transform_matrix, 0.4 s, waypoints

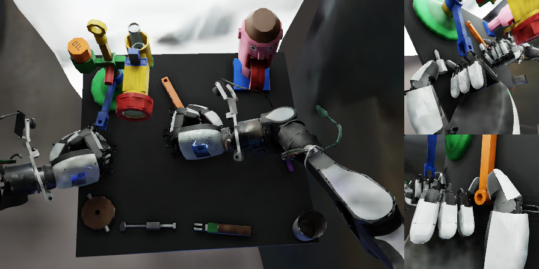R 540 23 10, 53 27 -81, 44 -90 -2, 14, tips 43 86 59, 44 47 64, 24 70 -1, 38 69 -17, 50 68 -32. L 492 231 10, 72 -6 -69, -8 -100 0, 14, tips 23 -87 74, 22 -45 75, 20 -72 15, 37 -71 4, 53 -69 -8. Camera 150 -3 854, 37 -2 -93, -3 -100 0
right matrix: 0.730 0.438 0.525 0.540 0.346 -0.899 0.269 0.023 0.590 -0.015 -0.807 0.010; gripper: 0.014; thumb: 0.043 0.086 0.059; index: 0.044 0.047 0.064; middle: 0.024 0.070 -0.001; ring: 0.038 0.069 -0.017; little: 0.050 0.068 -0.032
left matrix: 0.687 -0.081 0.722 0.492 -0.056 -0.997 -0.058 0.231 0.725 -0.001 -0.689 0.010; gripper: 0.014; thumb: 0.023 -0.087 0.074; index: 0.022 -0.045 0.075; middle: 0.020 -0.072 0.015; ring: 0.037 -0.071 0.004; little: 0.053 -0.069 -0.008

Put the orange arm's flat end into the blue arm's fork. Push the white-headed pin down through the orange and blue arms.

right matrix: 0.730 0.433 0.529 0.535 0.343 -0.901 0.265 0.022 0.591 -0.012 -0.807 0.022; gripper: 0.000
left matrix: 0.702 -0.059 0.710 0.469 -0.026 -0.998 -0.057 0.248 0.712 0.022 -0.702 0.042; gripper: 0.000
